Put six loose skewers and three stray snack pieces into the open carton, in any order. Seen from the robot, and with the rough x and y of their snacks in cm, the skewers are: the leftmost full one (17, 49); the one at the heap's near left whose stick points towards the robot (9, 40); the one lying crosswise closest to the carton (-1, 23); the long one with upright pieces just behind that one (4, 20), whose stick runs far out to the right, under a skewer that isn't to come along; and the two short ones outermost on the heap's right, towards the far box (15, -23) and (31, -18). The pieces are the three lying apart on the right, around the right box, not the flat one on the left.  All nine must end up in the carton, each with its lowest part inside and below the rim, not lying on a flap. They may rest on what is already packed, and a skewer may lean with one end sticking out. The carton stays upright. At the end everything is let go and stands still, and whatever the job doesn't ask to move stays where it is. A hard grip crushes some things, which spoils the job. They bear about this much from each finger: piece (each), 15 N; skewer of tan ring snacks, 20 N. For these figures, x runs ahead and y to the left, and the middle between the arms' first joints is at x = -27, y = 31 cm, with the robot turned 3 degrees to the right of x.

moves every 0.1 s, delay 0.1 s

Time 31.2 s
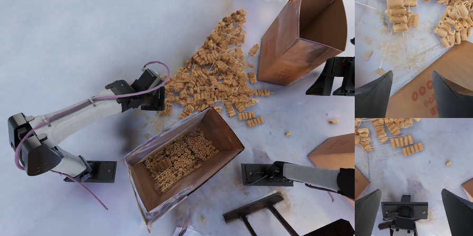C573 R611608307499589545600502499087 L471661313523590537597480488056

L502522508497495497500
L505519509499496496500
L505521509499496496500
L503520506498496497500
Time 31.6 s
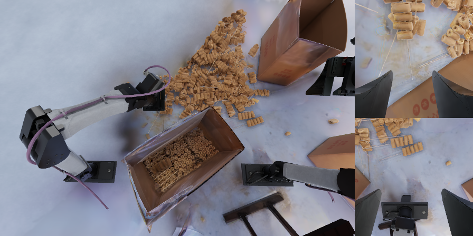C573 R611608307499589545600502499087 L471672316521591536598481493056

L503514505499497497500
L505508505500498496500
L505505504500498496500
L505503504500498496500
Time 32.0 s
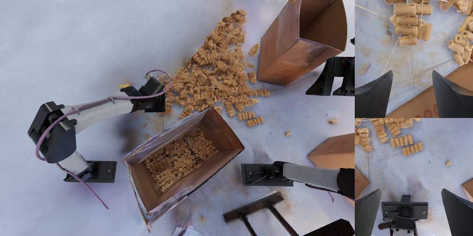C573 R611608307499589545600502499087 L470680317520591535598481495056

L505502504500498496500
L505501504500499496500
L505501504500499497500
L505501504500499497500
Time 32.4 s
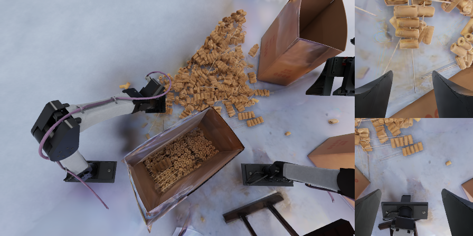C573 R611608307499589545600502499087 L470683317520591536598481496056

L505499504500499496500
L505496503500499496500
L505494503500499496500
L506493503500499496500
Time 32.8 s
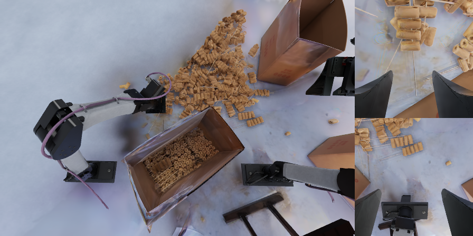C573 R611608307499589545600502499087 L470685317519592535598481496056

L506493503500499496500
L506493503500499496500
L506493502500499497500
L506493502500500497500
L506493502
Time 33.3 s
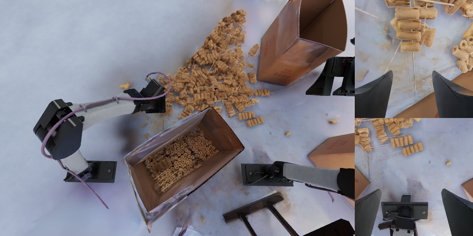C573 R611608307499589545600502499087 L470685318519591536598480497056

L505493502
L505493502
L504494503
L503494503
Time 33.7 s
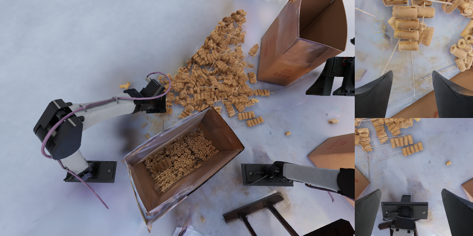C573 R611608307499589545600502499087 L471684318521591535598479497056

L502496502
L501497501
L500498500
hold
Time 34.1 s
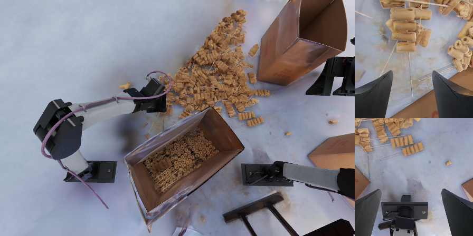C573 R611608307499589545600502499087 L472684318522591536598478497056

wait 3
L498510503498499502508
L497521506497498503508
L497529507496498504505
L496538504494499506500
L498535502495499505500
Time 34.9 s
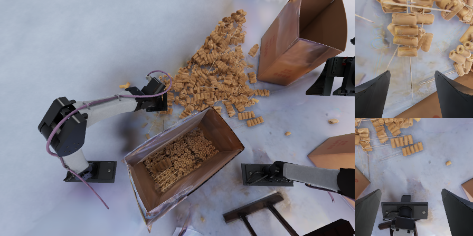C573 R611608307499589545600502499087 L471687320520592534598480498064

L500529502496500504500
L499524501497500503500
L500522502497500503500
L499522501497500503500
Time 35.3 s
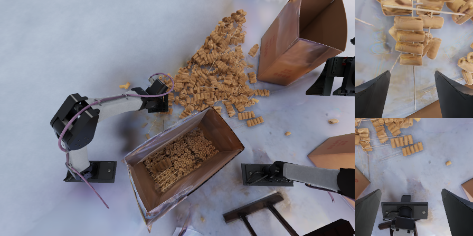C573 R611608307499589545600502499087 L471694321516594531599483499064

L499521501497500503500
L497519499497500503500
L497518499497500503500
L497519499497500503500
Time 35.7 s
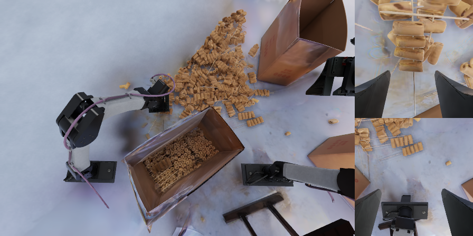C573 R611608307499589545600502499087 L472696322515594530599484500064

L497518499497500503500
L498519496497500503500
L499518495497501503500
L499516495497501502500
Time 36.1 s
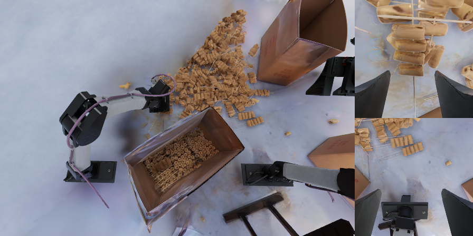C573 R611608307499589545600502499087 L472698322515594529599485500064

L499515495498501502500
L498513495498500502500
L498513495498500502500
L498513495498500502500
L498513495498500502500
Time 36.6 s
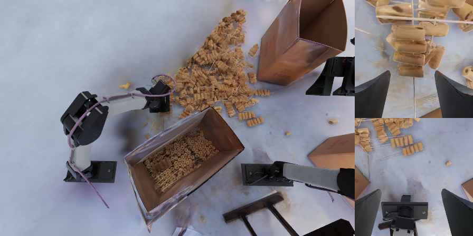C573 R611608307499589545600502499087 L472699322515595529599485500064

L499511496
L499507497
L500503498
hold
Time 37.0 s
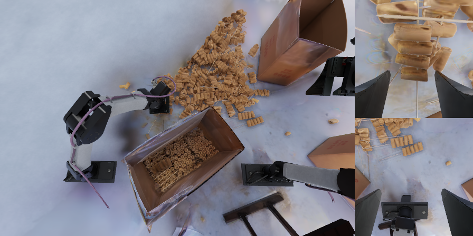C573 R611608307499589545600502499087 L472702321513595527599486500064

hold
hold
L499501500500500501494
L499501500500500501494
L499501500500500501489
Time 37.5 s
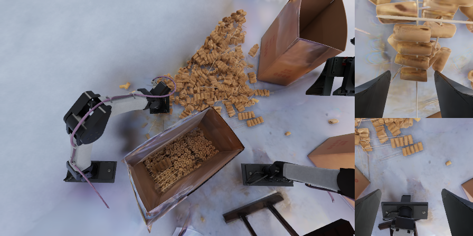C573 R611608307499589545600502499087 L472702321513595527599486501060

L499501500500500501489
L499500500500500500489
L500500500500500500489
L500500500500501500489
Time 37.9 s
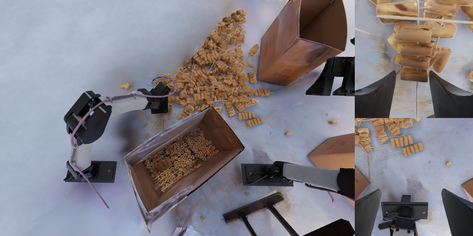C573 R611608307499589545600502499087 L472702321513595527599486501045

L499500500500500500489
L500500500500500500489
L500500500500501500489
L500500500500500500494
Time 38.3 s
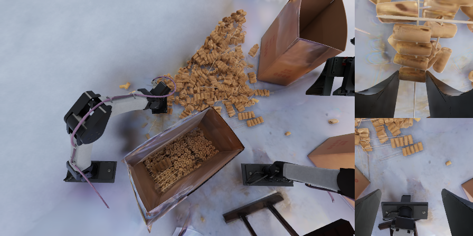C573 R611608307499589545600502499087 L472702321513595527599486501037

L500500500500500500494
L500498496500500500494
L501497491500500500504
L502493486
L502489482
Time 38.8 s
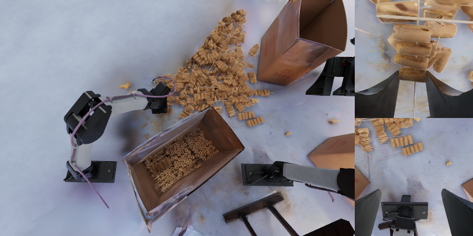C573 R611608307499589545600502499087 L472702321513595527599486501036

L503478481
L503468483
L504450487500505498500
L506436493502509496500
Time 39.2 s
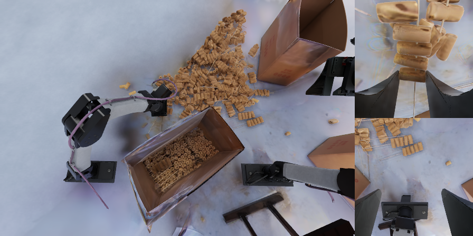C573 R611608307499589545600502499087 L470700316509597524600490500036

L508421496503513494500
L512411499504517491500
L513430502505514491500
L513454503505510492500
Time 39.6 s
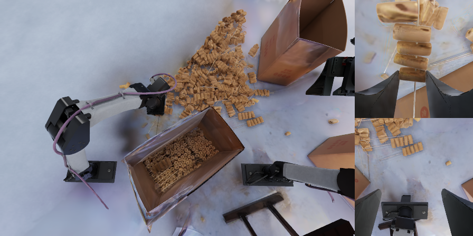C573 R611608307499589545600502499087 L469682313511597521599491492036

L508477501503506495500
L504485498501504496500
L505485499501503496500
L505485499501503496500
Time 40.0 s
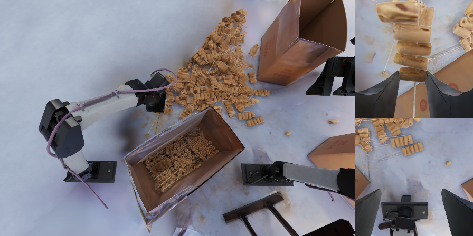C573 R611608307499589545600502499087 L471677313514596522598488487036

L504486500502502497500
L504486501502501497500
L503490502502501498500
L502495501
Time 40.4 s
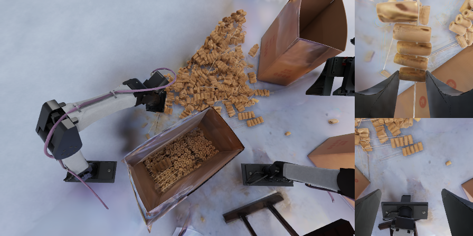C573 R611608307499589545600502499087 L471674313517596523598486485036

hold
hold
hold
L500487498500502500500
L499474496499505499500
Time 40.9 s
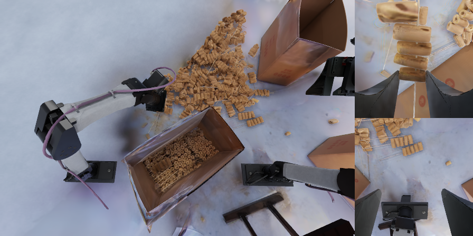C573 R611608307499589545600502499087 L471673313517596523598486484036

L498455493499509498500
L499442493500513496500
L498435491501515495500
L497434489501516495500
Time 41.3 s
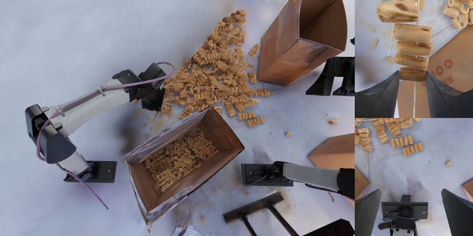C573 R611608307499589545600502499087 L470658310519597518596486476036

L495436485501517495500
L496438484501517495500
L497440479501518494500
L500442474501518494500
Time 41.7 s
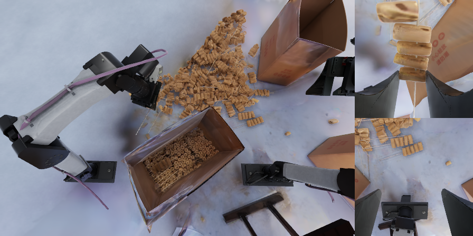C573 R611608307499589545600502499087 L467635304525596514590482461036

L509449463501519494500
L518456456502519493500
L524473456501515495500
L525485460500512497500
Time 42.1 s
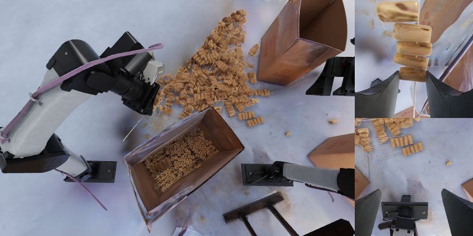C573 R611608307499589545600502499087 L470617292534594511579478443036

L524493464499508498500
L517500477498504500500
L519506477498502501500
L522509475498502502500
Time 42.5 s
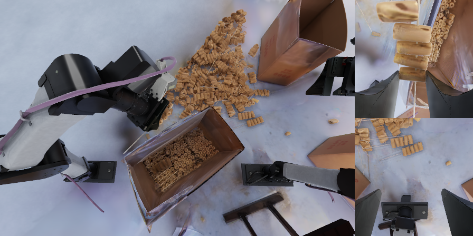C573 R611608307499589545600502499087 L476612280539592508570476433036

L527511468498503502500
L522512480
L523519483499500503500
L527524482500500504500
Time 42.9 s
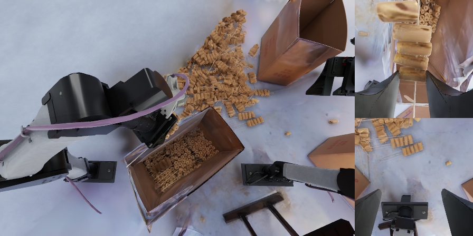C573 R611608307499589545600502499087 L482610269542591504564474428036

L529530474500502506500
L521531481499500508500
L520539486498499509500
L521545487499498509500
